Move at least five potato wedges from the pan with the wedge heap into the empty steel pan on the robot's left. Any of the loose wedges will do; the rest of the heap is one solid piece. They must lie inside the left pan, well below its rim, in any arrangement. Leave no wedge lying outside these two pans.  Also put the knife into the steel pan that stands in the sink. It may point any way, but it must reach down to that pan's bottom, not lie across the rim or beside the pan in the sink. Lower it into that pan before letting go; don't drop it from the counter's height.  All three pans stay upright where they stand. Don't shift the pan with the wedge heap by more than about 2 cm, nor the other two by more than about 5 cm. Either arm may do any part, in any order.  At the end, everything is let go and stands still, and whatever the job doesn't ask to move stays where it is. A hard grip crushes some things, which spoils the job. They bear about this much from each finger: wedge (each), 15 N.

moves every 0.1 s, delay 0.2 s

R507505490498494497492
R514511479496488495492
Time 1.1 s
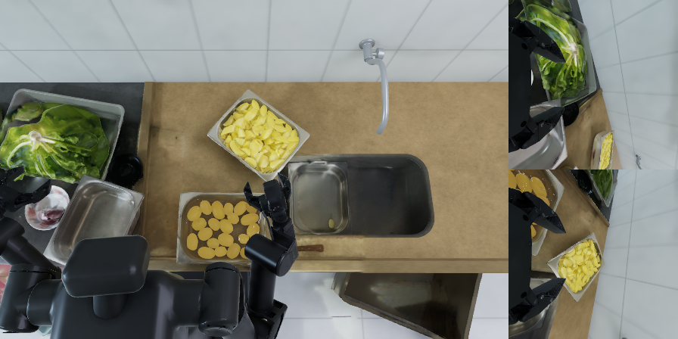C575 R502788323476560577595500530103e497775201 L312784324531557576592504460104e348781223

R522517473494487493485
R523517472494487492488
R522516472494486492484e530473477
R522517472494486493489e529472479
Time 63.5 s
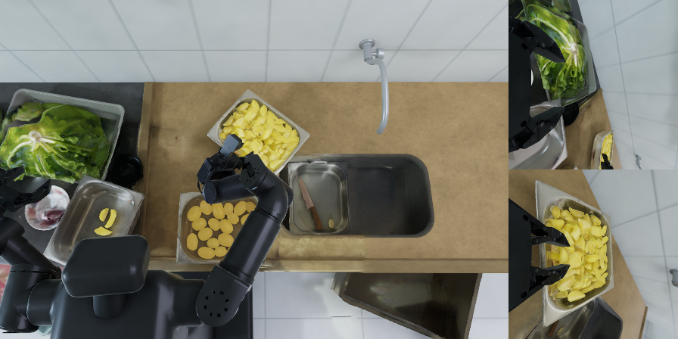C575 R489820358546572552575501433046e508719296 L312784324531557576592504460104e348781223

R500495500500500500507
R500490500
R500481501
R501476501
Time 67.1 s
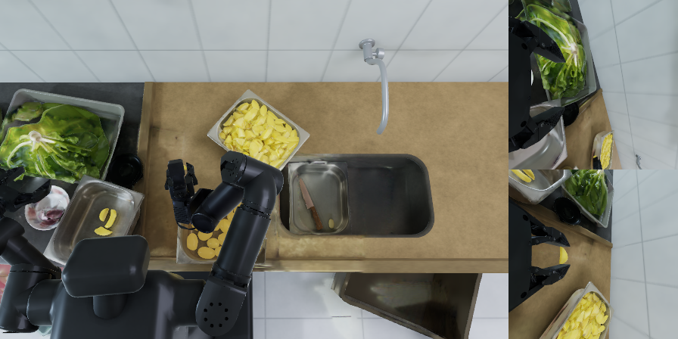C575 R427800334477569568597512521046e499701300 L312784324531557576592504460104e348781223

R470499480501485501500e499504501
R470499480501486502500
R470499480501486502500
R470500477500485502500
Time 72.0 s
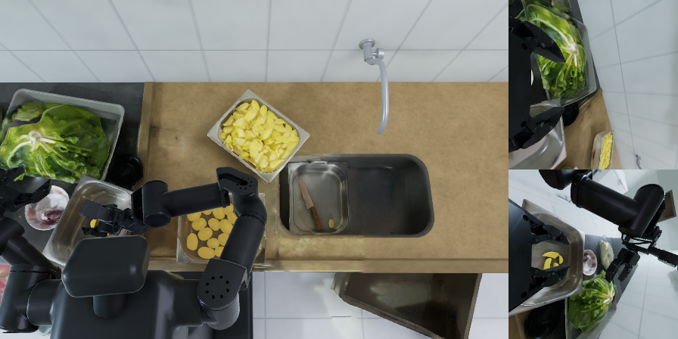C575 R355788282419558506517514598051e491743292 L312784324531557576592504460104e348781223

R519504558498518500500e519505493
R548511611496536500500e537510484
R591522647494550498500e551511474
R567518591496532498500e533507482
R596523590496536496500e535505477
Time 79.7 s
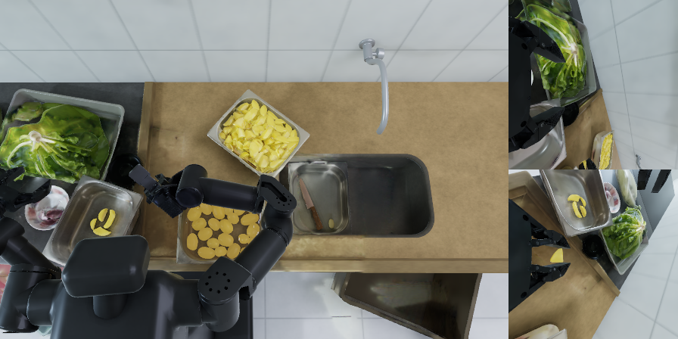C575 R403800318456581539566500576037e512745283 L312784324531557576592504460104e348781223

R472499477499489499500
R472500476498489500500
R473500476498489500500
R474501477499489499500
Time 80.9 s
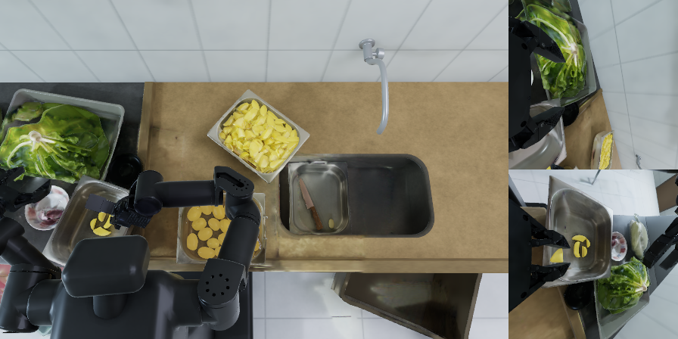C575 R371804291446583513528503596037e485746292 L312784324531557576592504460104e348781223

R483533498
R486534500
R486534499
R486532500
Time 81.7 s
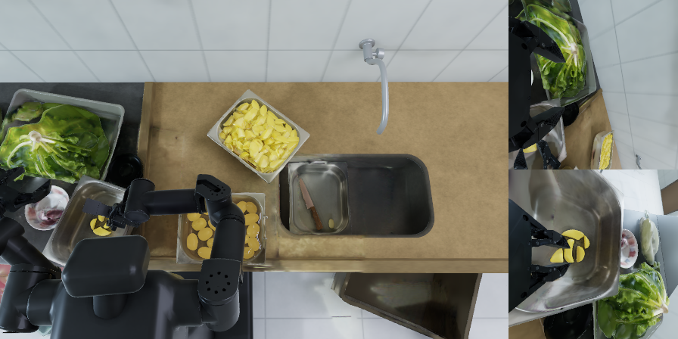C575 R358828292446583511524503597037e471752288 L312784324531557576592504460104e348781223

hold
R500502498
hold
hold
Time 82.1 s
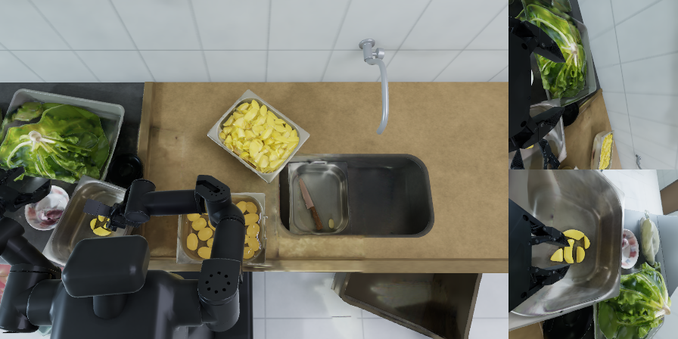C575 R357830291446583510523504597046e471752287 L312784324531557576592504460104e348781223

R503484499
R506468498
R507452501
R510446502
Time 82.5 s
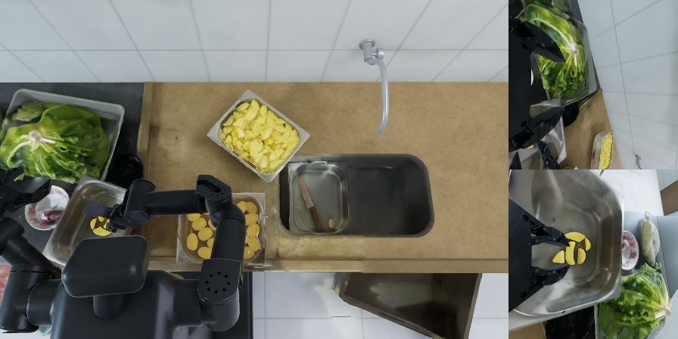C575 R358828290446584509523504597046e472752288 L312784324531557576592504460104e348781223

R510443503
R510443503
R509442502502500500540
R509442502502500500540
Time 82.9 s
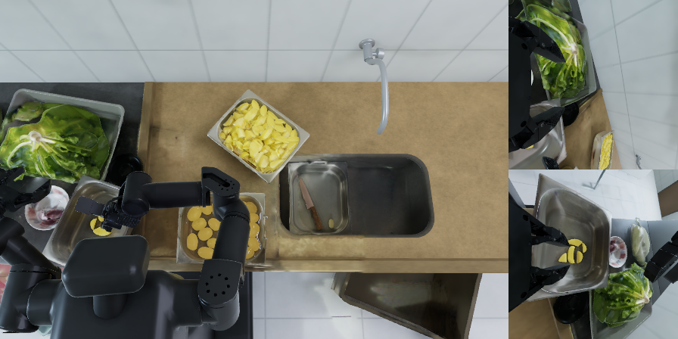C575 R362808289446584509523505597046e475746292 L312784324531557576592504460104e348781223

R504465503502500501540e504478511
R501488505502500501530e504487506
R502500502501500500518
R501499500500500500510
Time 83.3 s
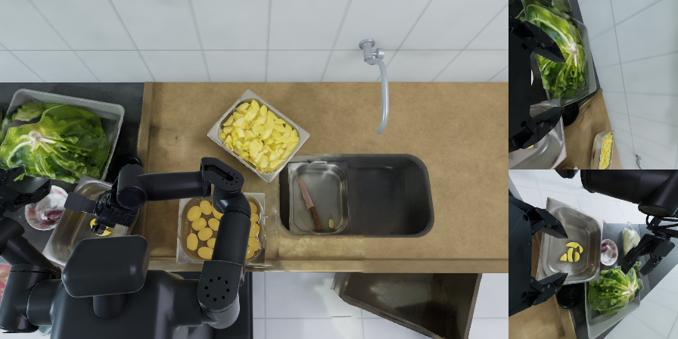C575 R365788289446583510524504597089e477738296 L312784324531557576592504460104e348781223

hold
hold
hold
hold
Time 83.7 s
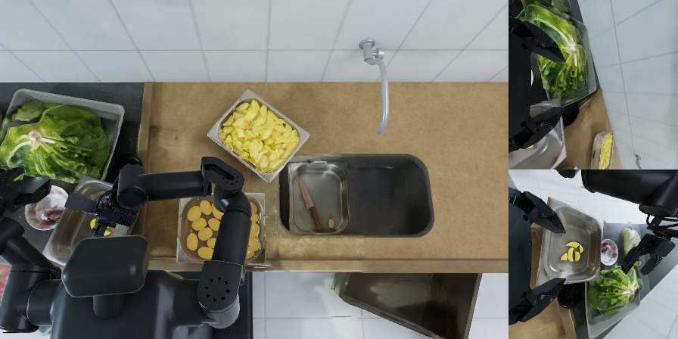C575 R366788288446583510524504597103e477737297 L312784324531557576592504460104e348781223

hold
hold
hold
hold
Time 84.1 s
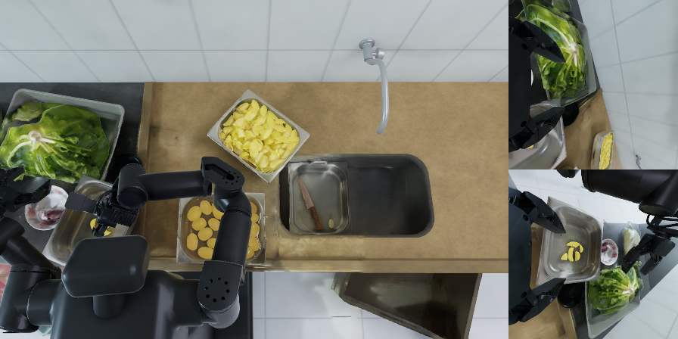C575 R366788289446583510524504597103e477737297 L312784324531557576592504460104e348781223

hold
hold
hold
hold
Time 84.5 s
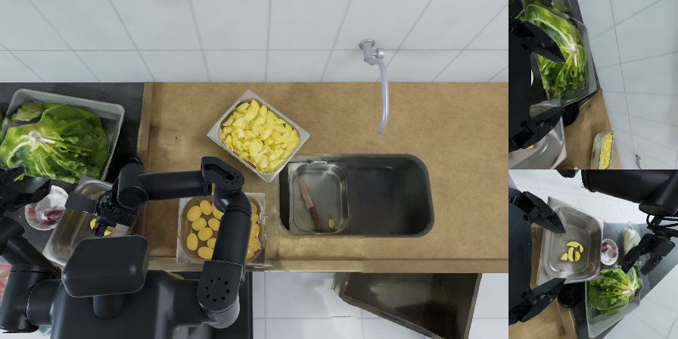C575 R366788289446583510524504597103e477737297 L312784324531557576592504460104e348781223

hold
hold
hold
hold
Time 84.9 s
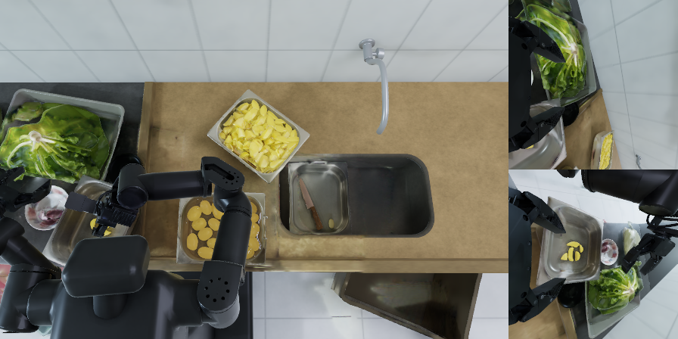C575 R366788289446583510524504597103e477737297 L312784324531557576592504460104e348781223

done
